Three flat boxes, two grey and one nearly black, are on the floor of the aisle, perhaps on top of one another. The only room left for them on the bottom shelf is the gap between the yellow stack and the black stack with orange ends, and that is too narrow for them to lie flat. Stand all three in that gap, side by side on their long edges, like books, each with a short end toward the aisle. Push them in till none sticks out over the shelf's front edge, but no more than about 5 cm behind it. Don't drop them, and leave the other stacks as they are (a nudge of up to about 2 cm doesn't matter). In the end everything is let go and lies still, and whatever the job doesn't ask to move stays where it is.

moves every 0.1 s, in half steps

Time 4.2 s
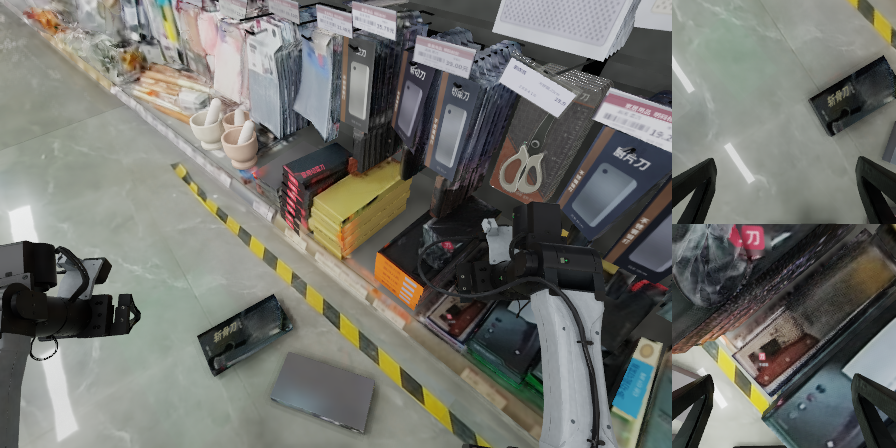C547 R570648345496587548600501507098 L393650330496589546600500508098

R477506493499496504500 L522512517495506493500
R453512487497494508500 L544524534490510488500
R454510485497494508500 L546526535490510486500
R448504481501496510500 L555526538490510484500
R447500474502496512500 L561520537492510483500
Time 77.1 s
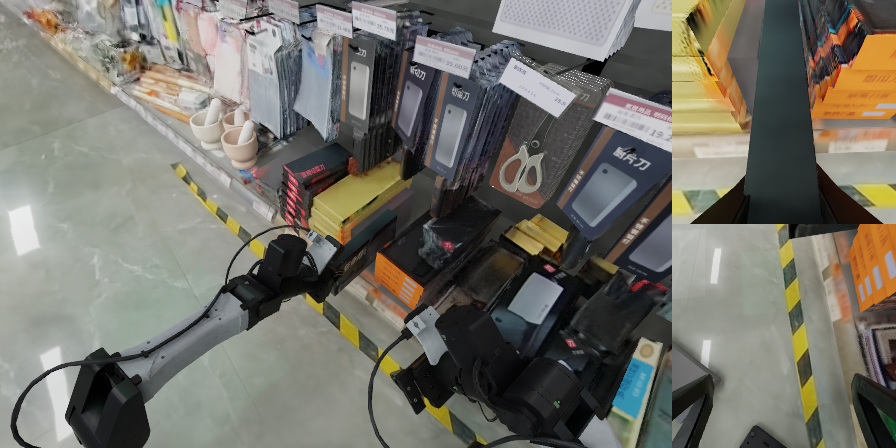C547 R533657312461578549578500563098 L501667371560552560570502429028

L511532550488494510490
L500536544486494512490
L494536542486494512490
L490536527488496512490
L489536523488496512490
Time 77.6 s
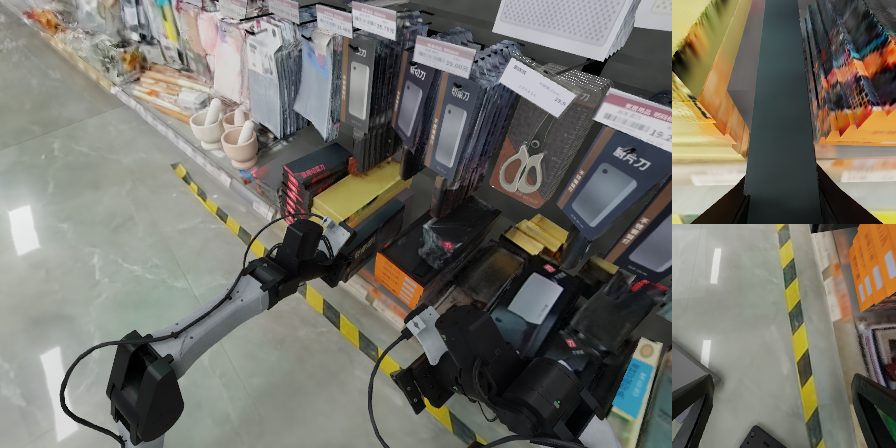C547 R533657312461578549578500563098 L506668379559554560571502429028

L489538521488496512490
L487536518488496512490
L482540510488496512490
L479542503488496512490
L480542501488496512490
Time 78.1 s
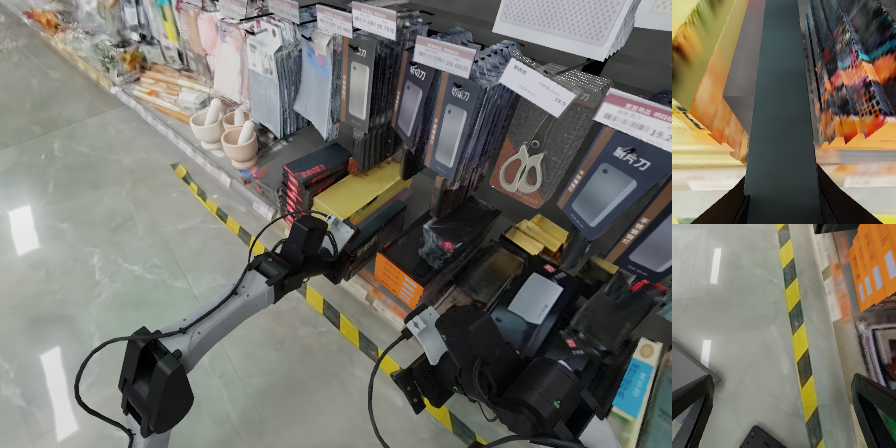C547 R533657312461578549578500563098 L507669381558556559571501429028

L480542501488496512490
L486542498488498510490
L489542494488500510490
L493540491488502510490
L496538487489502509490
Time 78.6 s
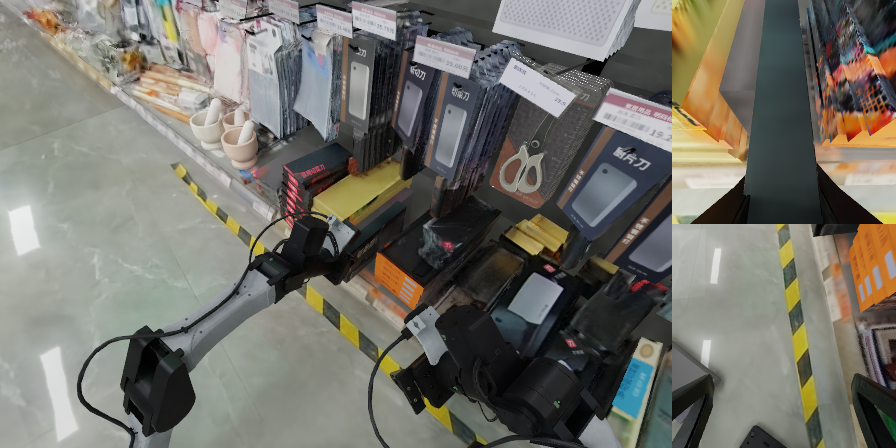C547 R533657312461578549578500563098 L507670381558557559571501429028

L498536488489502509490
L493534489491502509490
L493534491491500509490
L493534491491500509490
L493532491491500509490
L493534491491500509490
L493532491491500509518
L493530493491500507518
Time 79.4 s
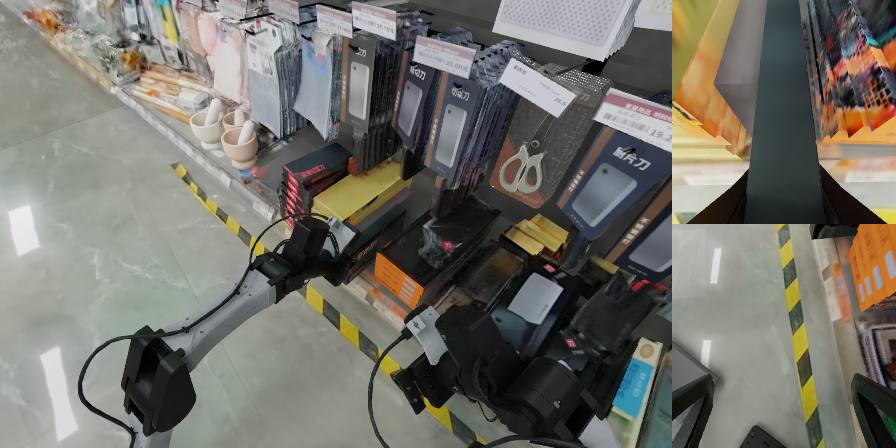C547 R533657312461578549578500563098 L507671381557558558571501429037

L495526493493502505515
L491536491491500509500
L490542488488500510500
L490542488488500510500
L490542488489500509500
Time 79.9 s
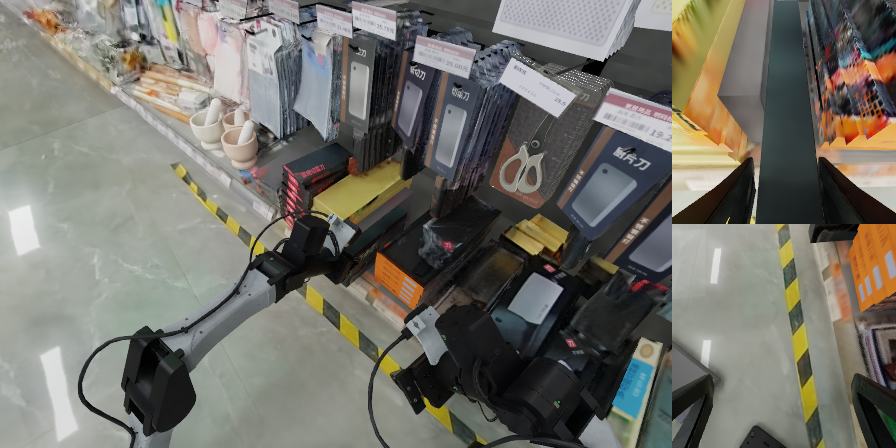C547 R533657312461578549578500563098 L508669381558557559571501429045

L491538491489500509500
L493534493491500507500
L495526495493500505500
L496520497
L498514500
